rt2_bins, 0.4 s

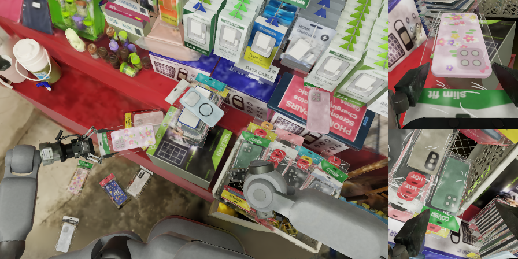R 351 -64 498, 35 3 -93, -43 89 -14, 88. L 321 426 417, 55 -73 -39, -83 -46 -31, 82. Camera 137 60 1392, 31 9 -95, 29 -96 0

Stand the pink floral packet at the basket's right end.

0 127 132 132 128 126 133 0 126 87 150 146 124 98 139
